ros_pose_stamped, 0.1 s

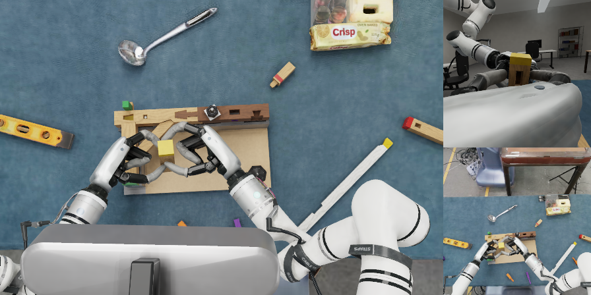R 350 61 254, -12 98 16, 99 14 -8, 35, tips 4 97 120, -9 128 148, -17 78 93, -35 75 87, -51 83 81. L 346 74 224, 12 -99 -9, 97 14 -18, 27, tips -2 89 120, 19 116 149, 18 81 75, 34 84 74, 51 87 68. Camera 226 -42 1136, 15 0 -99, 0 -100 0
right_pose: {position: {x: 0.3503, y: 0.0612, z: 0.2542}, orientation: {x: -0.449, y: -0.468, z: -0.479, w: 0.592}}
right_gripper: {position: 0.0354}
right_thumb: {thumb_x: 0.0036, thumb_y: 0.0968, thumb_z: 0.1199}
right_index: {index_x: -0.0093, index_y: 0.1279, index_z: 0.1478}
right_middle: {middle_x: -0.0173, middle_y: 0.0784, middle_z: 0.0929}
right_ring: {ring_x: -0.0346, ring_y: 0.0748, ring_z: 0.0874}
right_little: {little_x: -0.0513, little_y: 0.0832, little_z: 0.0814}
left_pose: {position: {x: 0.3458, y: 0.0739, z: 0.2245}, orientation: {x: 0.437, y: 0.595, z: -0.490, w: 0.463}}
left_gripper: {position: 0.0271}
left_thumb: {thumb_x: -0.0016, thumb_y: 0.0894, thumb_z: 0.1198}
left_index: {index_x: 0.0192, index_y: 0.1155, index_z: 0.1493}
left_middle: {middle_x: 0.0182, middle_y: 0.0805, middle_z: 0.0751}
left_ring: {ring_x: 0.0338, ring_y: 0.0836, ring_z: 0.0735}
left_little: {little_x: 0.0509, little_y: 0.0865, little_z: 0.0684}

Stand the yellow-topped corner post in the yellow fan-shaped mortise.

right_pose: {position: {x: 0.3526, y: 0.0485, z: 0.2520}, orientation: {x: -0.452, y: -0.464, z: -0.478, w: 0.594}}
right_gripper: {position: 0.0419}
right_middle: {middle_x: -0.0174, middle_y: 0.0784, middle_z: 0.0931}
right_ring: {ring_x: -0.0345, ring_y: 0.0748, ring_z: 0.0873}
right_little: {little_x: -0.0513, little_y: 0.0832, little_z: 0.0813}
left_pose: {position: {x: 0.3458, y: 0.0739, z: 0.2245}, orientation: {x: 0.437, y: 0.595, z: -0.490, w: 0.464}}
left_gripper: {position: 0.0000}
left_thumb: {thumb_x: -0.0014, thumb_y: 0.0891, thumb_z: 0.1204}
left_index: {index_x: 0.0192, index_y: 0.1159, index_z: 0.1494}
left_middle: {middle_x: 0.0183, middle_y: 0.0804, middle_z: 0.0752}
left_ring: {ring_x: 0.0338, ring_y: 0.0836, ring_z: 0.0734}
left_little: {little_x: 0.0508, little_y: 0.0866, little_z: 0.0682}
